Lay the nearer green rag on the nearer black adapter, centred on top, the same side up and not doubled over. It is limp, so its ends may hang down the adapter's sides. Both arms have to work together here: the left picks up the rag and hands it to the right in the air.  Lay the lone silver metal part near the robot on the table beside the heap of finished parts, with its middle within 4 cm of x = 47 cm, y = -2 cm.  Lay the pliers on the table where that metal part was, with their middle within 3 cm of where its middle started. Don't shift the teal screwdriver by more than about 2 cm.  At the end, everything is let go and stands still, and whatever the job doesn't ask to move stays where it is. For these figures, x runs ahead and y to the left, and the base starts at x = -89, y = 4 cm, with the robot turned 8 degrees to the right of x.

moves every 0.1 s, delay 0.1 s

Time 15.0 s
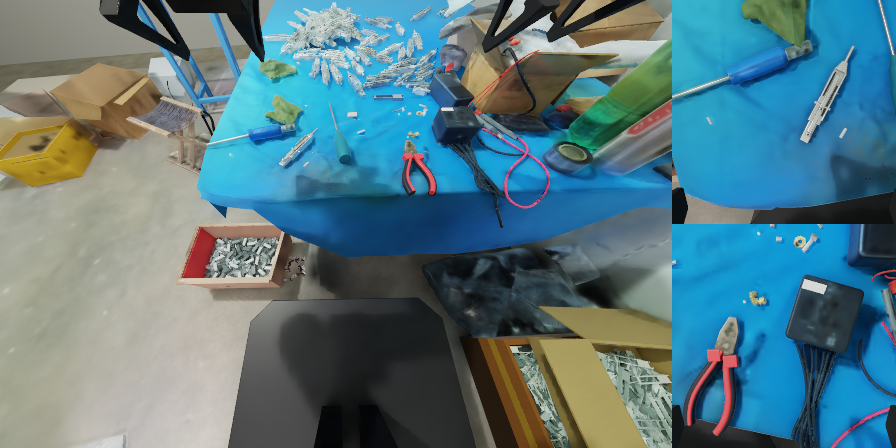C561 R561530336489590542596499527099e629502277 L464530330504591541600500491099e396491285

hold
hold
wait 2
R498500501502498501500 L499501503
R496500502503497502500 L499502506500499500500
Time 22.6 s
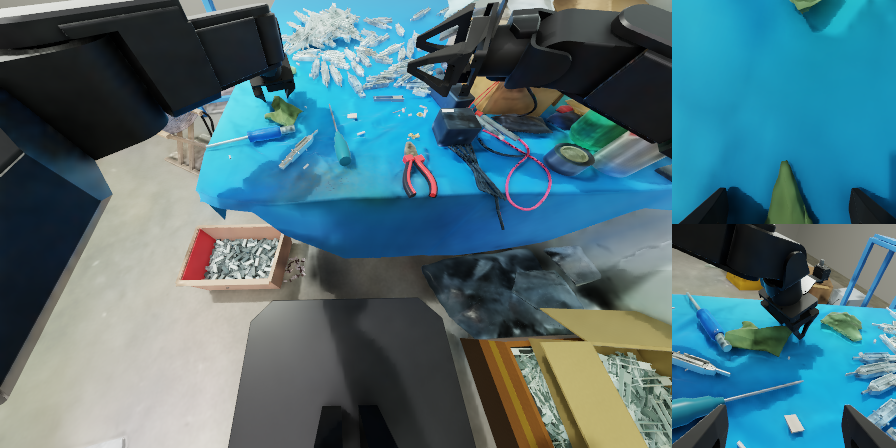C561 R530535350409514539535474590055e628527277 L455575395484588546594499533045e428518310

L500500499500500500460
L500500500500500500475
L499500500500500500475
L499500500500500500475
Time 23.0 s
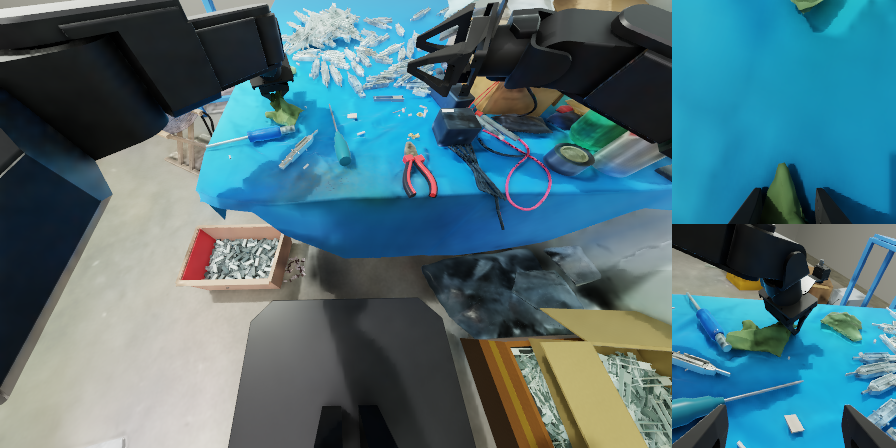C561 R530535350409514539535474590055e628527277 L455575395484588546594499534026e428518310

R500499500503499498500 L500493500501502499490
R500499500507498497500 L499488500502503499490
R500497501513498495500 L499473500504506498490
R500496501518497493500 L495459501507508497490
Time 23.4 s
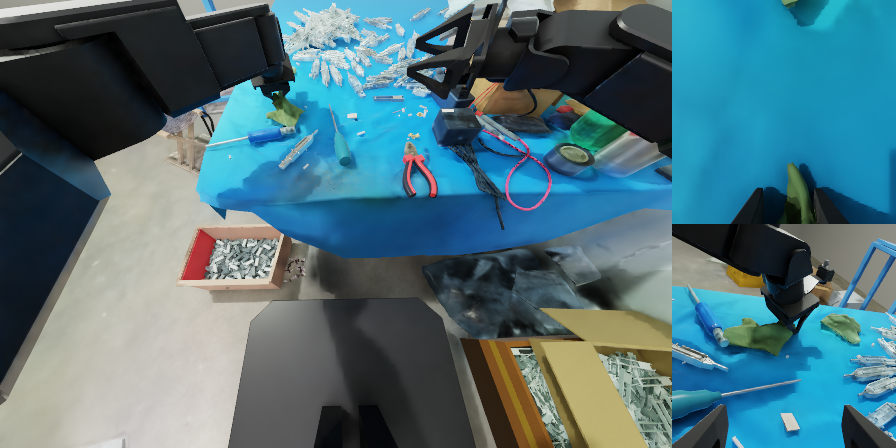C561 R530536350409515539531462587055e628527277 L456574394488588547596498529024e426517309

R499495499512498496500 L494461503507506498490
R499494499516497494500 L497456503508507498490
R498495498525496490500 L501457500509510497490
R498493497516497494500 L499463499507507498490
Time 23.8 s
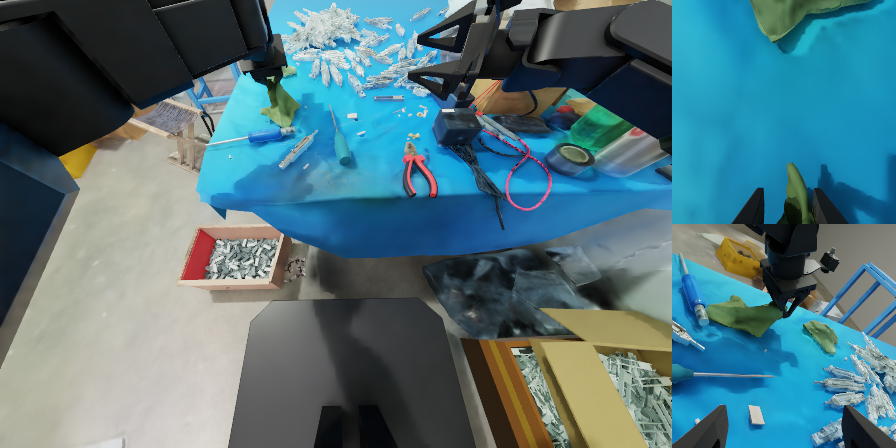C561 R531537351410515540522437574055e628527277 L457563394497584555598493517023e419514306

R496492495518496494500 L496460496509508497490
R498493496527495490500 L502459493511513496490e469496484
R498493495529494489500 L501455489513515495490e463499480
R498494494529494488500e501504497 L501458488512515494490
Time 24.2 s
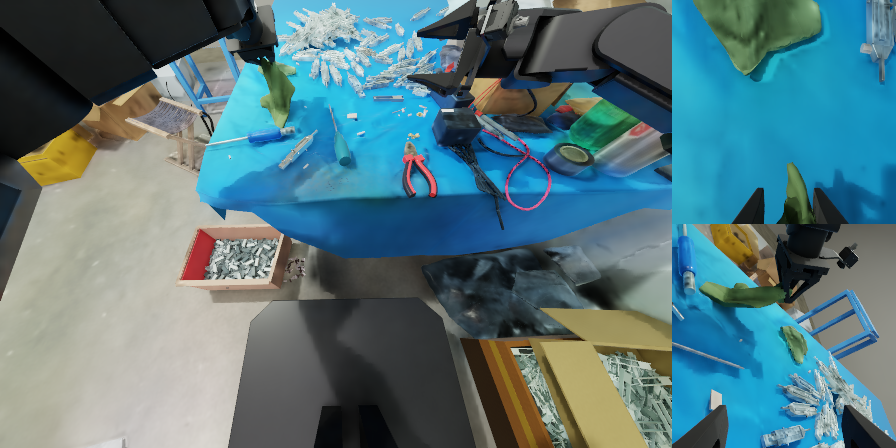C561 R531536351409514539507413549055e628527277 L457549393510575565599487500023e409512300

R498495495529495488500e501505497 L502463486511515495490
R498496495529495489500 L502463486512515496490
R497498494528494488500 L507465485512515495490
R498499494528494488500 L511468484511514495490
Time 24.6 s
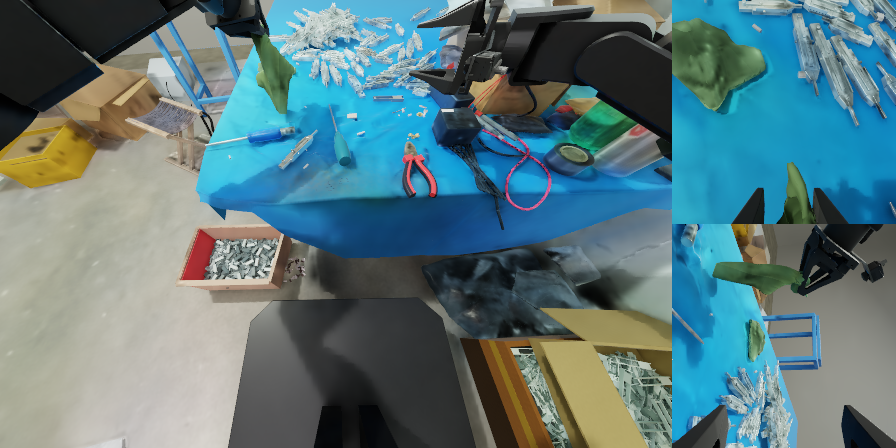C561 R531534351409513539488401505055e629528277 L460536388529563572596483476023e399512294

R498502495526495488500 L521475483510514496490
R498502494524495489500 L527484482509514496490
R499503495516496492500 L522492486506510497490e496512498
R500503495515497493500 L521492486506509497490e498513499
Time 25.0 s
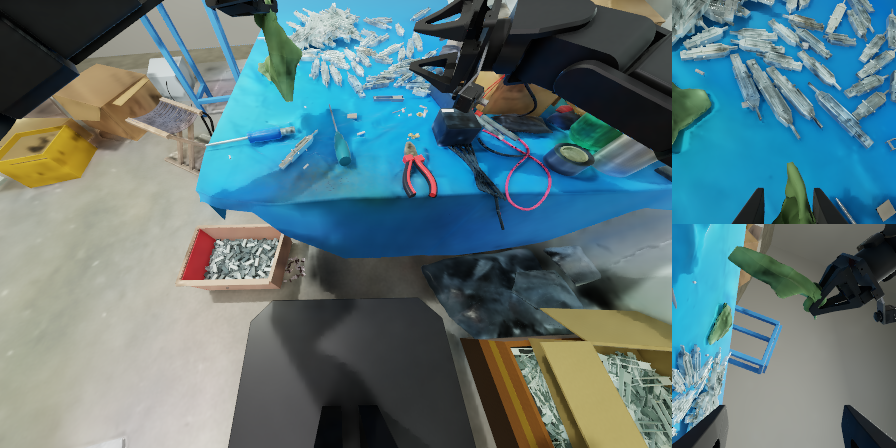C561 R530534350409513538475408470055e628528277 L470529383546551572588483456023e396514292

R501502497522496490500 L526488486508511496490
R502503497516497492500 L526489486507510497490
R503503499516498493500 L527488486508510498490
R504502501522497490500e501504498 L533488484509513497490
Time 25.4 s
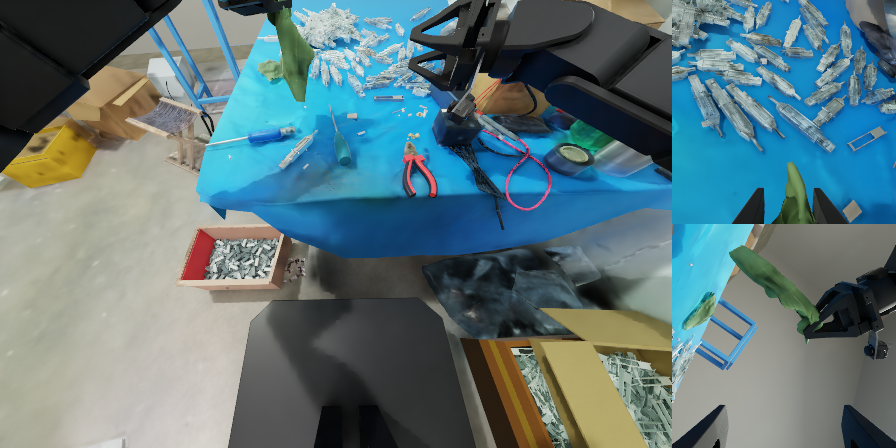C561 R528534349408513537467425442055e628529277 L478525379556542571582484445023e396517292

R504503502516498493500 L531491485507511497490
R504501502517499494500 L530491485507511497490
R503498501523498491500 L533488484508512497490
R502498501517498493500 L528489486507510498490
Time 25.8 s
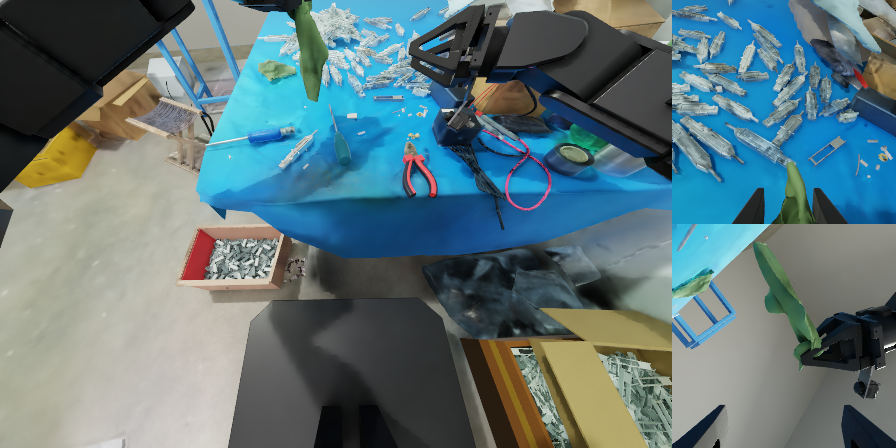C561 R529535348408514537461451422055e628530277 L489522374569532565571488431023e398520293

R503498502517498493500 L531489485507511498490e510509508
R502497501521497491500 L531489485508512497490e511511508
R502496502517498493500 L529491486506510496490
R501496502513498496500 L522493490505508498490
